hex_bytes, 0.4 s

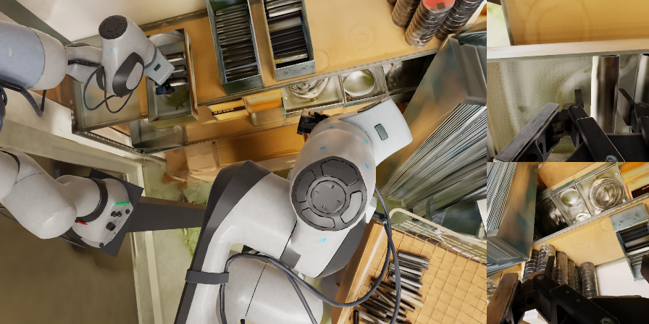R 79 632 173, 16 88 44, -94 1 33, 87. L -416 1002 434, 0 100 1, -8 -1 100, 41. Camera 1505, -17 97 16, 99 17 0

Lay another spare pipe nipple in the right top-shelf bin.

8008008008008008000008038077FD800800800887
